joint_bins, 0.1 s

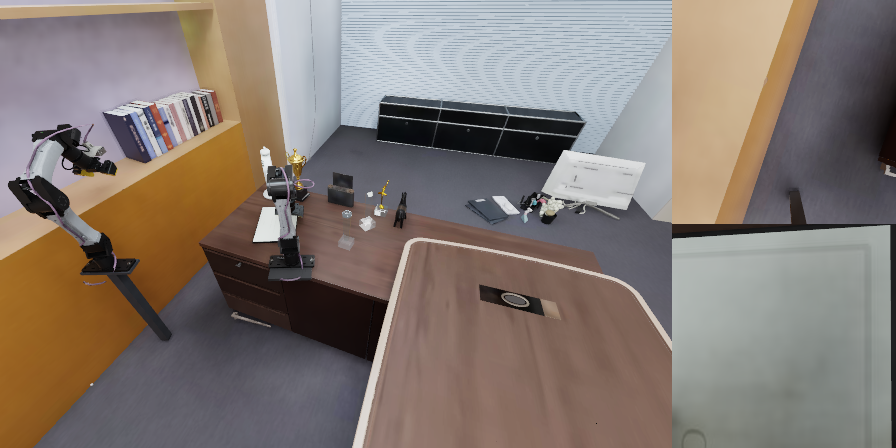R joints 5 90 39 -10 -6 7, 332 -354 20, 47 15 -87, 4 -99 -15, 91. L joints 12 76 98 -83 7 11, 273 438 312, 48 -2 -87, -1 -100 1, 94. Camera -829 -583 908, 77 -1 -64, -2 -100 -1

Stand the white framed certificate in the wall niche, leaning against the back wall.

132 129 128 130 128 127 247 128 128 128 128 128 128 255
